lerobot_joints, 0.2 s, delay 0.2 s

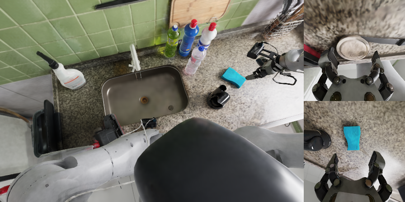R joints 127 -56 -152 -108 16 -42 33, 207 -575 273, 34 9 -94, 25 -97 0, 98. L joints 129 88 -147 -127 -90 40 -16, 184 11 160, -1 0 -100, -50 -86 1, 104. Camera 191 17 956, 23 -15 -96, -56 -83 0
{"right_j1.pos": 127.1, "right_j2.pos": -56.5, "right_j3.pos": -152.1, "right_j4.pos": -108.4, "right_j5.pos": 16.3, "right_j6.pos": -42.1, "right_j7.pos": 32.6, "right_grip.pos": 81, "left_j1.pos": 129.5, "left_j2.pos": 88.4, "left_j3.pos": -146.8, "left_j4.pos": -127.5, "left_j5.pos": -90.2, "left_j6.pos": 39.6, "left_j7.pos": -15.6, "left_grip.pos": 86}

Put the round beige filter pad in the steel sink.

{"right_j1.pos": 127.1, "right_j2.pos": -56.5, "right_j3.pos": -152.1, "right_j4.pos": -108.4, "right_j5.pos": 16.3, "right_j6.pos": -42.1, "right_j7.pos": 32.6, "right_grip.pos": 81, "left_j1.pos": 128.4, "left_j2.pos": 89.7, "left_j3.pos": -145.6, "left_j4.pos": -127.2, "left_j5.pos": -90.7, "left_j6.pos": 38.1, "left_j7.pos": -15.1, "left_grip.pos": 62}
